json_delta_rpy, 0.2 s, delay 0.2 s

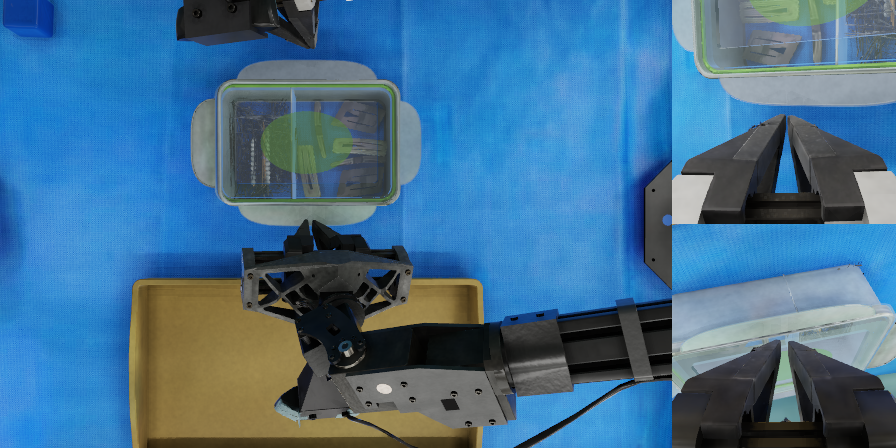R -10 12 100, 44 19 -88, 0 98 21, 0. L 190 16 102, -45 -33 -83, 0 93 -37, 0. Camera 3 0 699, 0 -2 -100, 0 -100 2

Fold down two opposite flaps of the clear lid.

{"right": {"position": {"x": 3.7, "y": -0.3, "z": -11.9}}, "left": {"position": {"x": -3.0, "y": 0.3, "z": -10.8}}}
